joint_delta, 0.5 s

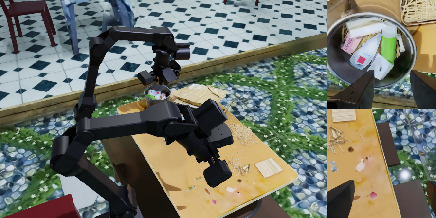R joints -14 62 64 -53 -1 -1, 280 -318 225, 60 -14 -79, -22 -98 0, 60. L joints -11 108 97 -85 -14 66, 331 231 148, -5 26 -96, -98 -20 -1, 30. Camera -88 -734 839, 33 71 -62, 91 -42 0

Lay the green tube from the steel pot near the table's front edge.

R501500501499500500500 L512510458537499520501
